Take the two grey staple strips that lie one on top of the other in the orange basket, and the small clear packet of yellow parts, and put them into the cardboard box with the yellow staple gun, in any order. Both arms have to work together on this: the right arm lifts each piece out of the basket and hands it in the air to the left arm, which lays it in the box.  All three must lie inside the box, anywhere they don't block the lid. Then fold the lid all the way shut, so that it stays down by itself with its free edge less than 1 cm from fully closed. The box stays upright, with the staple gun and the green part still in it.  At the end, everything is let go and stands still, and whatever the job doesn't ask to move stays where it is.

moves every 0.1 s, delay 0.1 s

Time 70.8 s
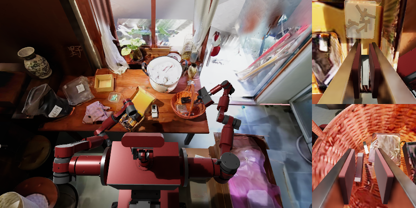C560 R582808423429565474478515596021e615757367 L459820397505600504579499438008e404790353

R479526495507486496500 L499510500
R476527491506485497500 L500508499
R476525489505486497500 L500504500
R477524489504487498500
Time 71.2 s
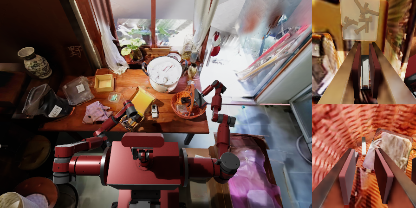C560 R573819421439572467459507591021e607759369 L459824397505600504579499438008e403792352

R482520490502493499500
R487515492
R494509495
R498503499
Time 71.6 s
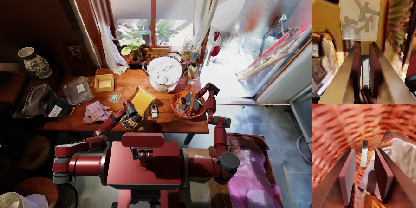C560 R566827417444574463451506587021e601764368 L459824397505600504579499438008e403792352

hold
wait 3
R498504498500500500494 L500502500
R495507496500500500494 L500504500
R493509495 L500504500
